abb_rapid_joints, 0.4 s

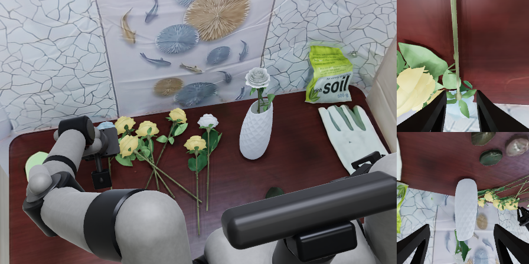R joints -74 92 -124 -114 -122 16 -3, 237 -284 192, 63 29 -72, -41 91 0, 69. L joints -42 28 -54 -54 -108 -37 -7, 541 215 51, 37 -11 -92, 12 99 -7, 32. Camera -166 165 1138, 53 -15 -83, -28 -96 0
T_ROB_R: MoveAbsJ [-74.0,92.1,-124.0,-114.5,-122.2,16.3,-3.0], vmax, fine, tool0;
T_ROB_R: g_MoveTo 68.7;
T_ROB_L: MoveAbsJ [-42.2,27.7,-54.2,-53.6,-108.1,-36.8,-7.0], vmax, fine, tool0;
T_ROB_L: g_MoveTo 32.4;

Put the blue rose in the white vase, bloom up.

T_ROB_R: g_MoveTo 70.0;
T_ROB_L: MoveAbsJ [-38.5,13.0,-38.1,-34.3,-132.0,-35.4,3.9], vmax, fine, tool0;
T_ROB_L: g_MoveTo 31.8;
